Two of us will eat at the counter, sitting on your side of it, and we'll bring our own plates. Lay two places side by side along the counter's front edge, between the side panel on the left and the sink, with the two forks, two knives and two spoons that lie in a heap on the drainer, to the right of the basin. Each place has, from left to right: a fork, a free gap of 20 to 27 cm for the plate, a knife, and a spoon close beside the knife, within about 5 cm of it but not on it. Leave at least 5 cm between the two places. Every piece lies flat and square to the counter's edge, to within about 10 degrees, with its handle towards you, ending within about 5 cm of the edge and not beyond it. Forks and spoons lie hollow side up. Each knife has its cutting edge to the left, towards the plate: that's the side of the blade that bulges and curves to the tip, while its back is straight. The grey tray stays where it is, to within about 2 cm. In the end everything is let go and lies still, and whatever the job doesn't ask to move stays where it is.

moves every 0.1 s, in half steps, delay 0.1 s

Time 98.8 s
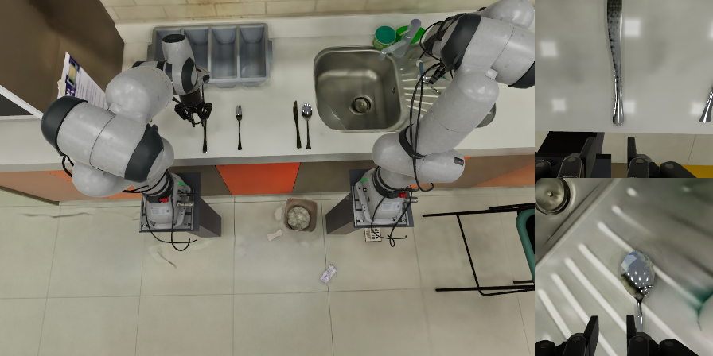C575 R670797435501600501569499572029e619653362 L427784382501594467600500502032e415647310

R532506496
R518504501500496502500
R516504499
R526504496
R522504498498498500500
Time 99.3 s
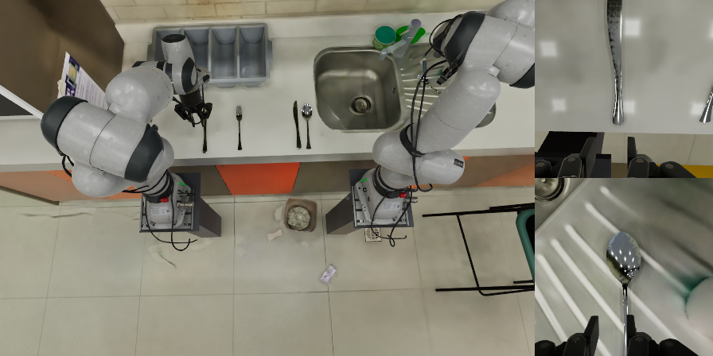C575 R677798434500600500568500574029e622655364 L427784382501594467600500502032e415647310

R514504501
R516504499500496500500
R520504498
R520504498
R510504501
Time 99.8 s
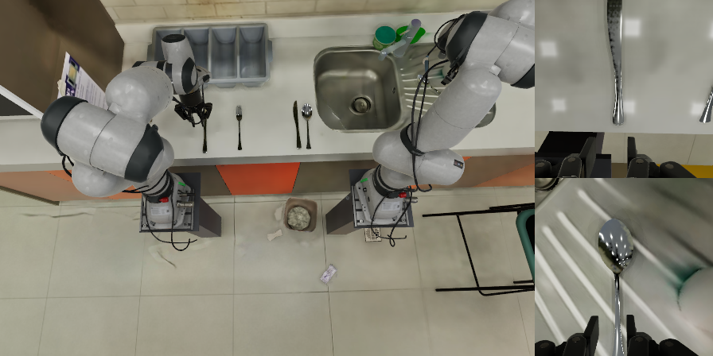C575 R681798435500600500566500575029e623655364 L427784382501594467600500502032e415647310

R504504500
hold
hold
hold
hold
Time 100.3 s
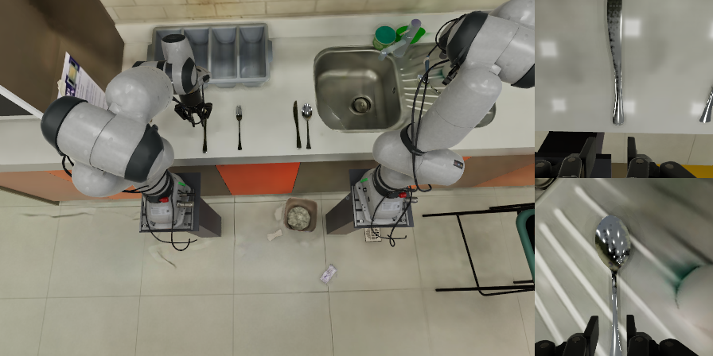C575 R681798435500600500566500575029e624656366 L427784382501594467600500502032e415647310

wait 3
R494524502
R490546503
R492562505
R496554504
R498528504
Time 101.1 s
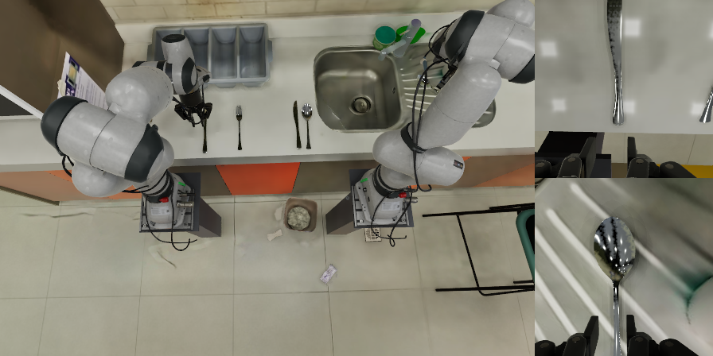C575 R679809435500600500566500575029e626660370 L427784382501594467600500502032e415647310

R500522502
R500522502
R502528500
R502522502
R500514502
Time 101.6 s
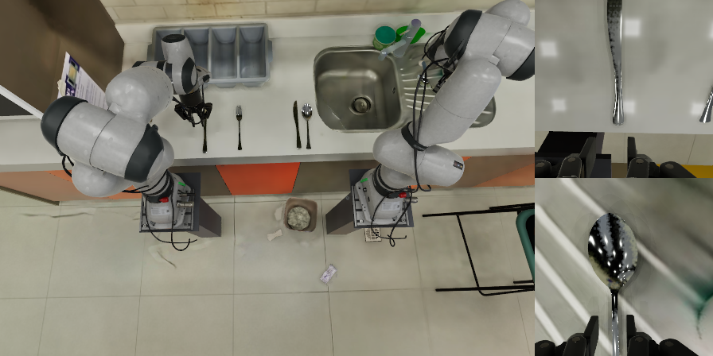C575 R679815435500600500566500575029e628663374 L427784382501594467600500502032e415647310

R500508502
R500510500
R502512500
R502512500
R502512502
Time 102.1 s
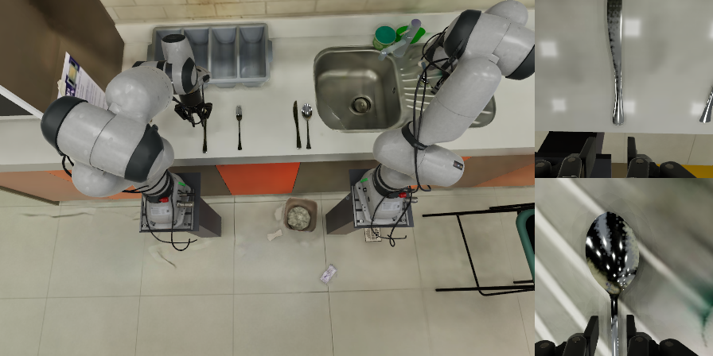C575 R679818435500600500566500575029e628665375 L427784382501594467600500502032e415647310

R500504502
hold
hold
hold
R500498500500500500472
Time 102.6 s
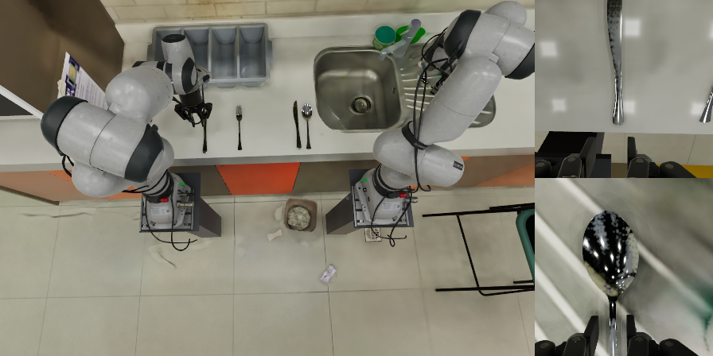C575 R679818435500600500566500575029e629666376 L427784382501594467600500502032e415647310

R500498500500500500472
R500498500500500500474
R500498498500500500483
R500492498500500500493
R500484498500500500494
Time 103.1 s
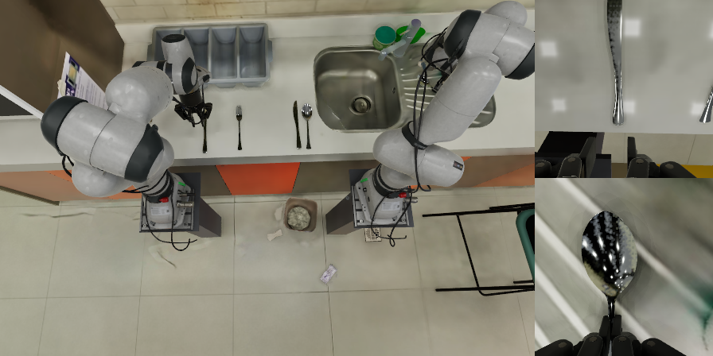C575 R679818435500600500566500575006e628664374 L427784382501594467600500502032e415647310

R500452500498500500494
R500424498498500500494
R498406498
R498410496
R500454496
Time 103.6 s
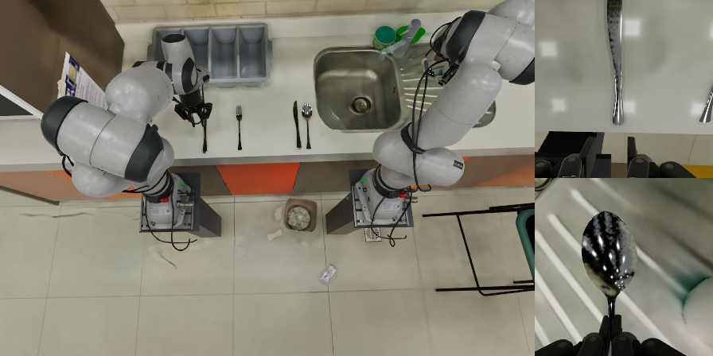C575 R679800435499600500566500575006e625658368 L427784382501594467600500502032e415647310

R500488498
R502510498
R504506502
hold
hold
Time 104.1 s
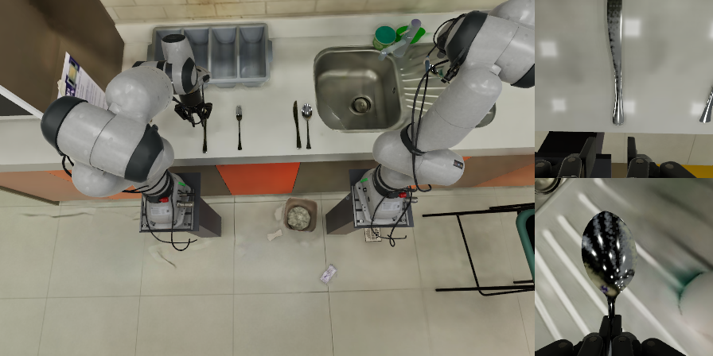C575 R679798435500600500566500575006e623656365 L427784382501594467600500502032e415647310

hold
hold
R471500492500504500494 L485494511502500500500
R441500486500506500494 L470488522506500500500
R425496482500506498494 L460484529508500501500
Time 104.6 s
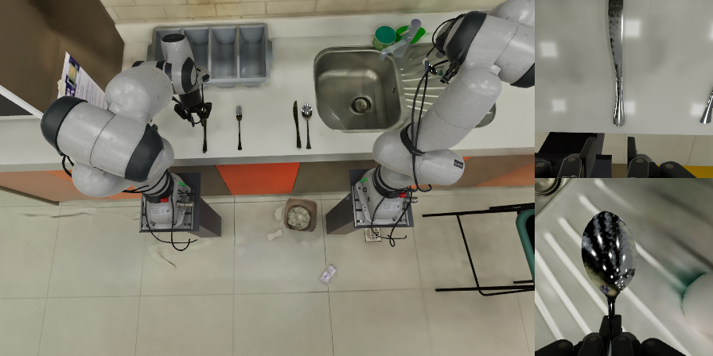C575 R674799434499600499568501573006e622655363 L425783385501595469600500503032e416647310

R431494481502506498494 L460484525508502501500
R437496479502508500494 L460484523508502501500
R435498479500506500494 L460484525508500501500
R431498485500506500494 L460484525508500501500
R431496485500508498494 L460486525508502501500
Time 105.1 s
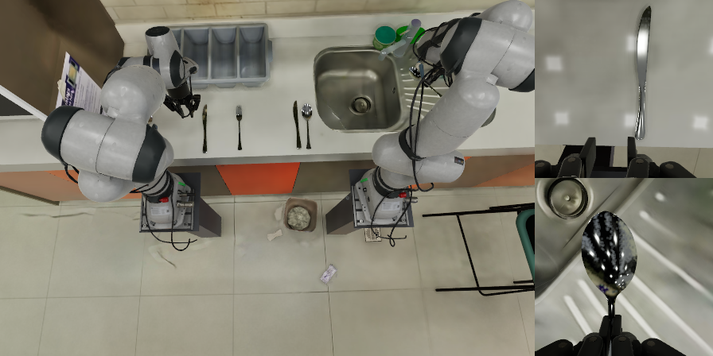C575 R658798430500600499572501570006e616650357 L416780391501597475600500503032e416648308

R435498483502506498494 L460486525508502501500
R433496481502506498494 L460486523508500501500
R431498481502508500494 L462484525508500501500
R433496483500506500494 L462484525508502501500
R433496483500506500494 L462484525508502501500
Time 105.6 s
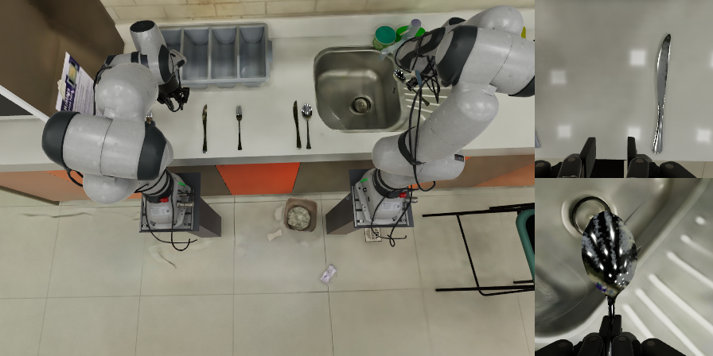C575 R639798425500600499576500565006e611647351 L406776398501598482600500502032e417648307

R433496483500508500494 L460484525508500501500
R433498483502506500494 L460484523508500501500
R433498483502506500494 L460484525508502501500
R433498483502508500494 L462484525508502501500
R433496483500506500494 L462484525508500501500
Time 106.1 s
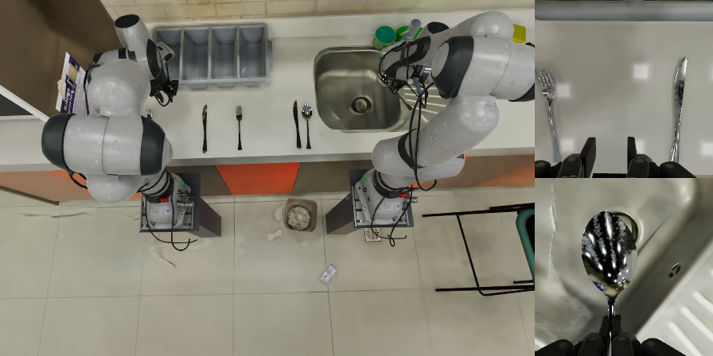C575 R622797421500600499581501559006e607645345 L397772405500599490600500501032e416647308

R433496485500506498494 L462484523508500501500
R433498483500508498494 L462484525508502501500
R433498483502508500494 L462484525508502501500
R433498483502506500494 L462486525508502501500
R431496483502506500494 L462486525508502501500
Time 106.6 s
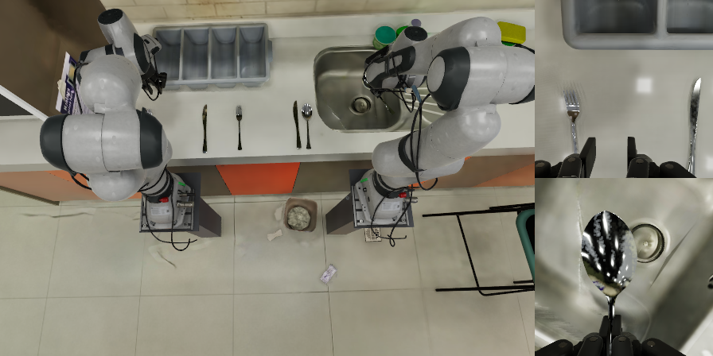C575 R604797417500600500584500554006e603644341 L388768411500600497600500501032e416647310

R431498485500506500494 L462486525506500500500
R433498485500508500494 L477492514
R433498483500508502494 L492498505
R433496483500506500494
R431496483500508500494 Le510504497
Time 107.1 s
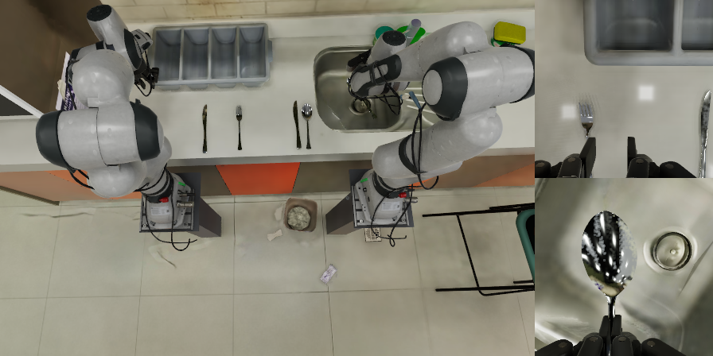C575 R586797413500600500587500549006e600644338 L383767414500600499600500501032e415646312

R433498485500508500494 Le512504497
R433498485500506500494
R433498485500506500494
R431498485500508500494
R433500487500508502494
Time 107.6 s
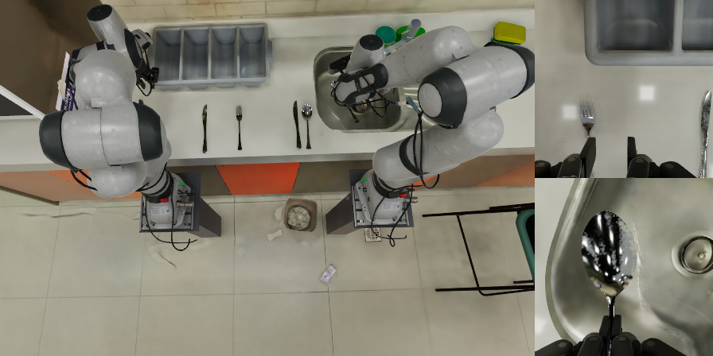C575 R569796410501600500590500544006e596644337 L383767414500600500600500501032e416647312

R431500487500508502494
R431500487500508500494
R431500485500506500494
R433500485500506500494
R435500489500508500494
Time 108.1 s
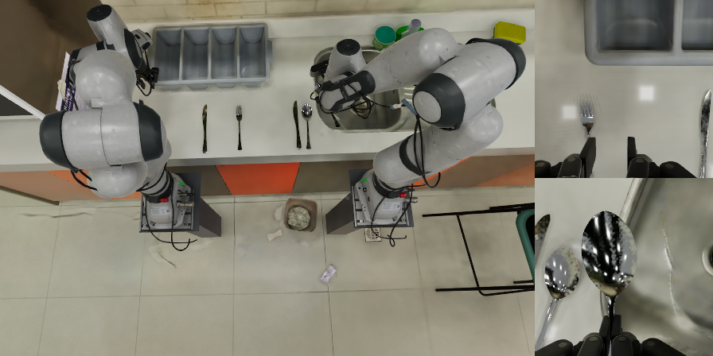C575 R552796406500600500593500538006e593644338 L383767414500600500600500501032e416647312

R433500487500506500494
R431500487500506500494
R433500487500508500494
R433500489500506500494
R433500489500506500494
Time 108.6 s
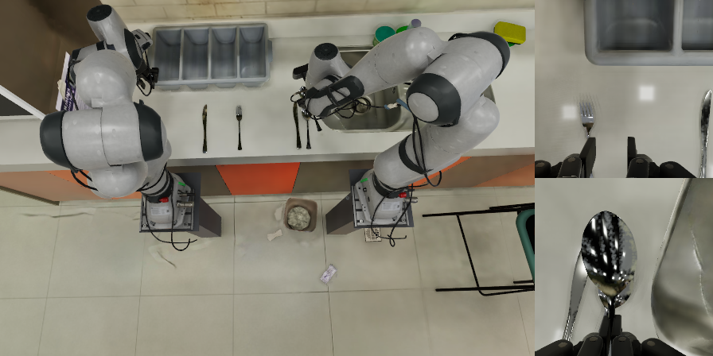C575 R534796402500600500595500532006e589646342 L383767414500600500600500501032e416647312

R433500489500508498494
R433500489500506498494
R431500489500506500494
R432500491500508500494
R434500491500506500494
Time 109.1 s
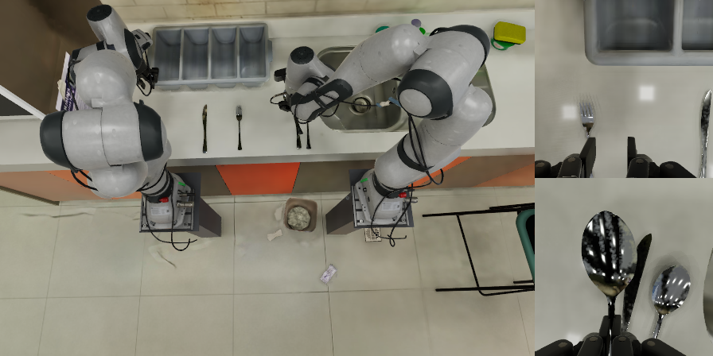C575 R517795399500600500597500526006e583648347 L383767414500600500600500501032e416647312

R430498491500506500494
R430500491498508500494
R432500491500506498494
R430500491500506500494
R432500493500508500494
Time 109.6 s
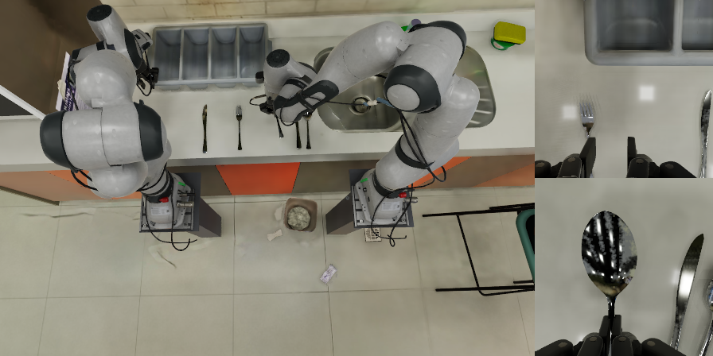C575 R499795397500600500598500520006e577652353 L383767414500600500600500501032e416647312

R434500493500506500494
R432500495500506498494
R430500493500508500494
R430500493500506500494
R430500495500506500494
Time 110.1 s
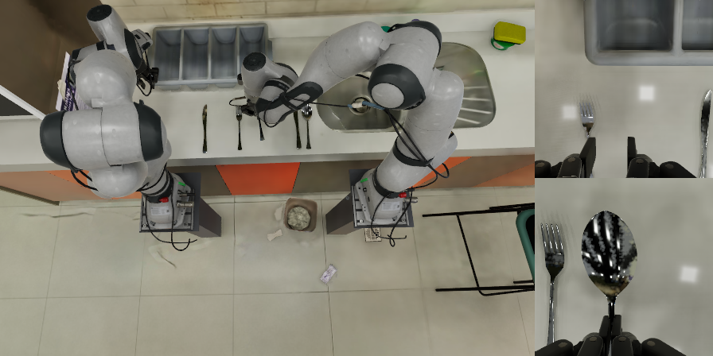C575 R483795394500600500599500514006e569657357 L383767414500600500600500501032e416647312

R430500497500508498494
R430500497500506500494
R430500497500506500494
R432500497500508500494
R432500497500506498494
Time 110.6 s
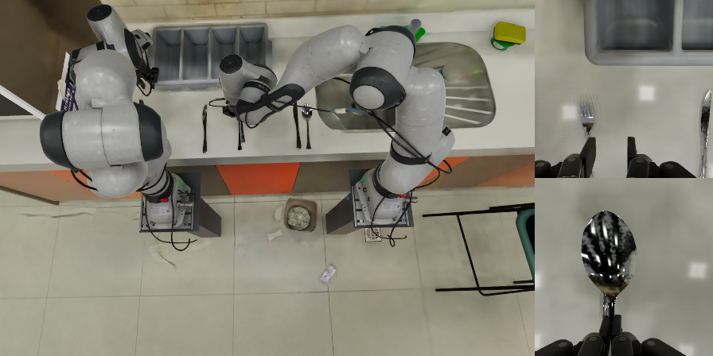C575 R464795393500600500600500507006e559665360 L383767414500600500600500501032e416647312

R428502495500506500494
R428504495500508500494
R432504497500506500494
R436520495500504498494
R442534498500504500494
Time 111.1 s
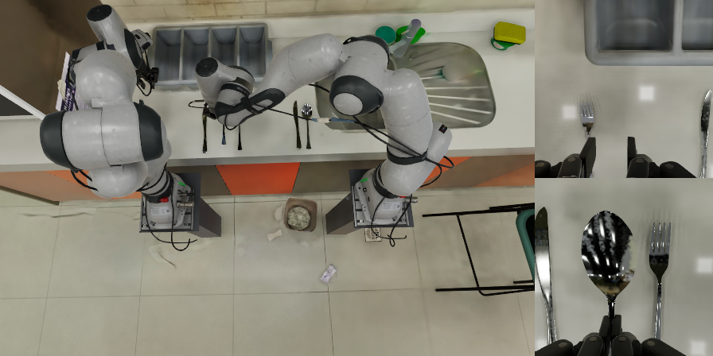C575 R447797391500600500600500502006e549675361 L383767414500600500600500501032e416647312

R448540498500504500494
R470522502
R488518503
R498524502
R496534500
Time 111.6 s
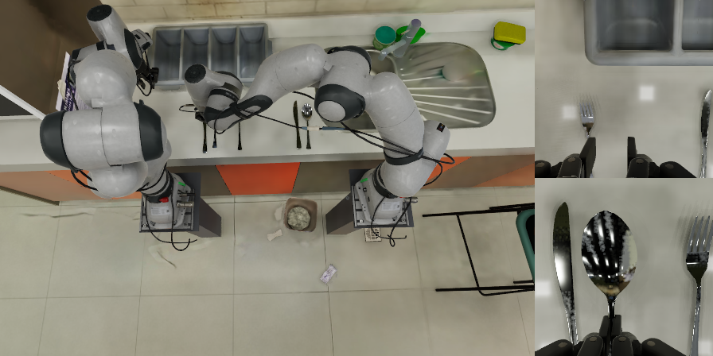C575 R440805391501600500600499500006e542683362 L383767414500600500600500501032e416647312

R492528499
R494514500
R494510500
R496514502 Le510504499
R496516502 Le510504499
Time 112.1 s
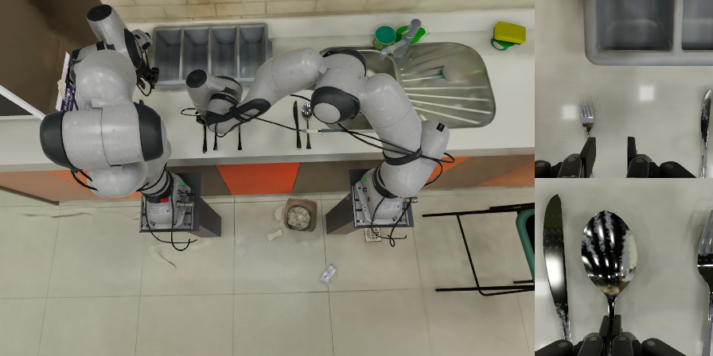C575 R439811391501600500600499500006e541687363 L383767414500600500600500501032e416647312

R496514502
R494510500
R496504500
hold
hold
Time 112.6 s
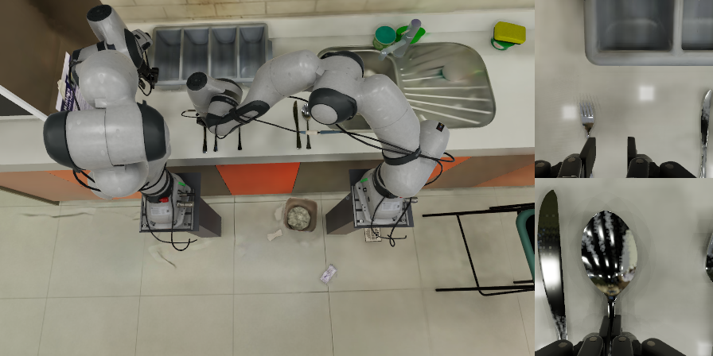C575 R439813391501600500600499500006e540688363 L383767414500600500600500501032e417647312

hold
hold
R498496500500500500516
R500496500500500500516
R500468500500500500516
R502440500500500500514
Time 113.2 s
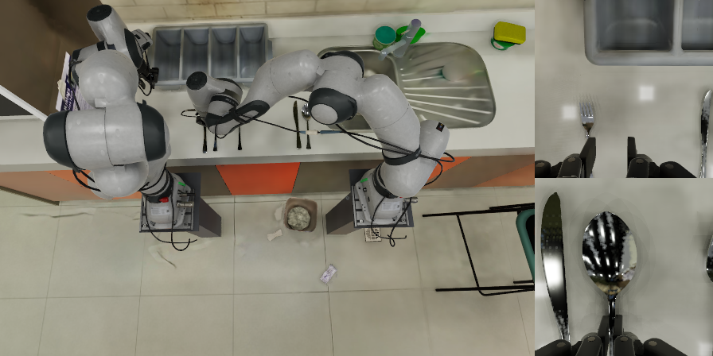C575 R439812391500600500600500500017e541687363 L383767414500600500600500501032e417647312

R504420502498500500505
R508426505
R511438515
R513438519
R514434523
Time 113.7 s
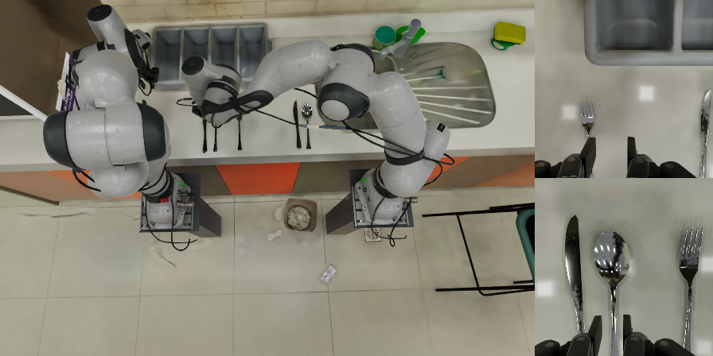C575 R440794394500600500600500500023e545679361 L383767414500600500600500501032e417647312

R516436525
R516440527
R516440527
R509464515
R502490500
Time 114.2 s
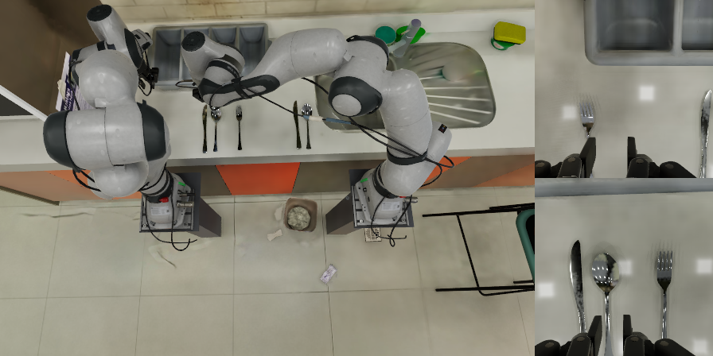C575 R444777402500600500600500500023e550673361 L383767414500600500600500501032e417647312

R496508494
R496504498
hold
hold
hold
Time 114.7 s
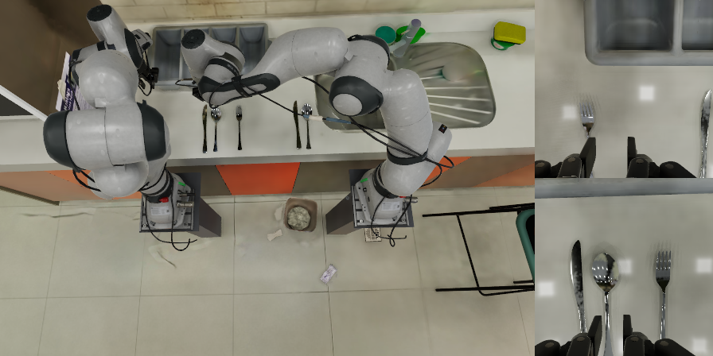C575 R444778401500600500600500500023e551673361 L383767414500600500600500501032e417647312

hold
hold
hold
hold
hold
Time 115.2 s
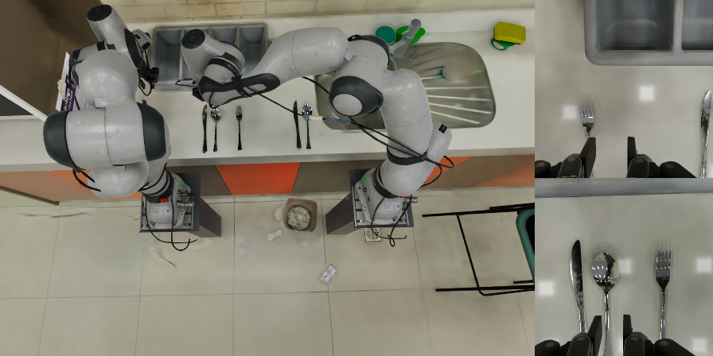C575 R444778401500600499600500500023e551673361 L383767414500600500600500501032e417647312

hold
hold
hold
hold
hold
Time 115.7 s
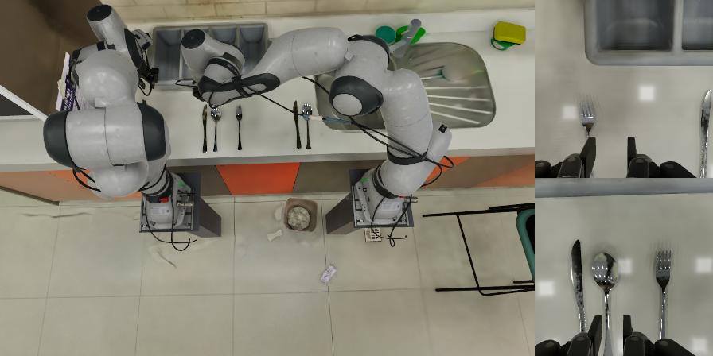C575 R444778401500600499600500500023e551673361 L383767414500600500600500501032e417647312

done
